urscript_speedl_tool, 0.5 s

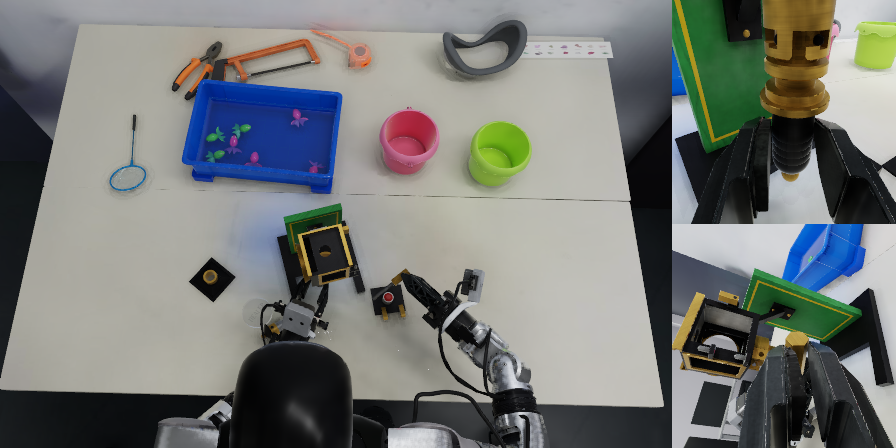R 129 928 248, -70 8 71, 33 91 23, 13. L -23 1007 264, 36 1 93, 93 1 -36, 25. Camera 1079, 1 94 35, 100 -1 0

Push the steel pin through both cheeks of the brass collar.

speedl(in_tool([-0.025, 0.001, 0.042, 0.43, 0.54, 0.20]), a=5) # right
rq_move(255) # right
speedl(in_tool([0.000, 0.000, 0.000, 0.00, 0.00, 0.00]), a=5) # left
rq_move(255) # left
